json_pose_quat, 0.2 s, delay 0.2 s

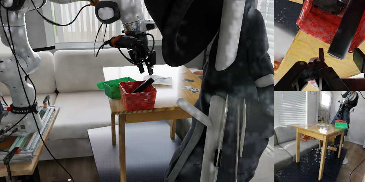R 592 -212 139, 25 5 -97, -60 79 -11, 50. Camera 484 -1229 472, 6 92 -38, 100 -7 0
{"arm": {"position": [0.592, -0.212, 0.139], "rotation": [0.128, -0.325, 0.937, -0.017], "gripper": 0.050}}

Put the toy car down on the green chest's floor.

{"arm": {"position": [0.569, -0.242, 0.138], "rotation": [0.077, -0.638, 0.765, -0.040], "gripper": 0.043}}
